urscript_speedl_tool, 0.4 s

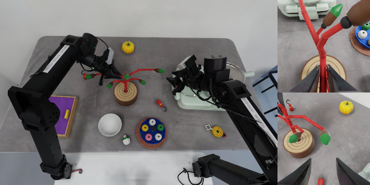R 156 508 343, -57 61 55, 71 2 71, 35. L -66 573 384, 76 65 -7, -9 0 -100, 8. Camera 770, 4 89 46, 100 -4 0

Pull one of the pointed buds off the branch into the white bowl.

speedl(in_tool([0.023, 0.002, 0.020, 0.05, 0.03, -0.07]), a=5) # right
rq_move(161) # right
speedl(in_tool([0.001, -0.001, 0.000, 0.01, 0.00, 0.01]), a=5) # left
rq_move(255) # left
